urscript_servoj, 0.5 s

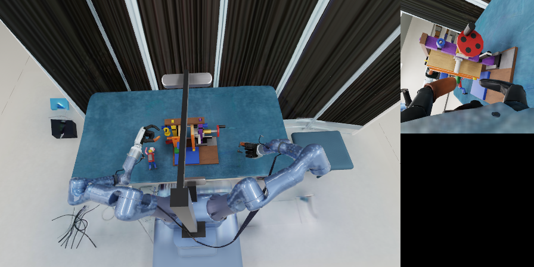R joints 29 -41 32 -103 -57 -24 107, 353 -280 168, 53 84 -12, 22 -28 -94, 31, tips 3 101 112, -8 127 135, -13 79 74, -29 85 66, -47 88 59. L joints -18 -77 -22 -101 80 57 -41, 405 181 244, 13 -99 3, 99 13 6, 35, tips -2 100 116, 14 132 135, 23 76 91, 36 82 75, 55 87 71. Camera -157 -29 1265, 47 -2 -88, -5 -100 -1
servoj([0.5080, -0.7113, 0.5521, -1.7929, -0.9942, -0.4230, 1.8742]) # right
rq_move(179) # right
set_thumb([0.003, 0.101, 0.112]) # right
set_index([-0.008, 0.127, 0.135]) # right
set_middle([-0.013, 0.079, 0.074]) # right
set_ring([-0.029, 0.085, 0.066]) # right
set_little([-0.047, 0.088, 0.059]) # right
servoj([-0.3159, -1.3375, -0.3787, -1.7714, 1.3893, 0.9893, -0.7160]) # left
rq_move(171) # left
set_thumb([-0.002, 0.100, 0.116]) # left
set_index([0.014, 0.132, 0.135]) # left
set_middle([0.023, 0.076, 0.091]) # left
set_ring([0.036, 0.082, 0.075]) # left
set_little([0.055, 0.087, 0.071]) # left

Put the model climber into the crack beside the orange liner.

rq_move(164) # right
set_index([-0.008, 0.126, 0.135]) # right
servoj([-0.3497, -1.2666, -0.2955, -1.4874, 1.7541, 1.0930, -0.9291]) # left
rq_move(153) # left
set_thumb([-0.002, 0.100, 0.115]) # left
set_ring([0.036, 0.082, 0.076]) # left
